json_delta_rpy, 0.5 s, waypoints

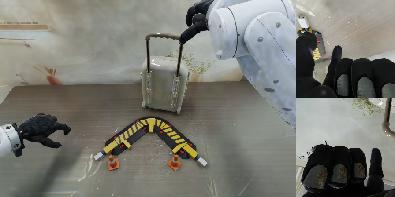R 544 -134 455, 36 47 -81, -91 36 -20, 63, tips -18 -121 205, -12 -197 199, 3 -134 103, 12 -132 88, 23 -131 82. L 397 325 131, -14 -36 -92, 98 -16 -9, 36, tips -39 139 188, -33 178 183, -32 128 99, -19 132 92, -5 139 85. Camera 79 -11 700, 67 2 -74, 0 -100 -2

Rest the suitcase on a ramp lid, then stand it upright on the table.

{"right": {"position": {"x": -10.0, "y": -8.4, "z": 0.6}, "rotation": {"roll": -0.2, "pitch": -0.4, "yaw": 0.0}, "grip": 0.73, "thumb": {"thumb_x": 0.1, "thumb_y": 0.0, "thumb_z": 0.0}, "index": {"index_x": 0.1, "index_y": 0.1, "index_z": 0.0}}, "left": {"position": {"x": 0.1, "y": -0.1, "z": -0.1}, "grip": 0.42, "thumb": {"thumb_x": 0.5, "thumb_y": 0.0, "thumb_z": 0.0}, "index": {"index_x": 0.4, "index_y": -0.6, "index_z": -0.2}, "little": {"little_x": 0.0, "little_y": 0.0, "little_z": 0.1}}}
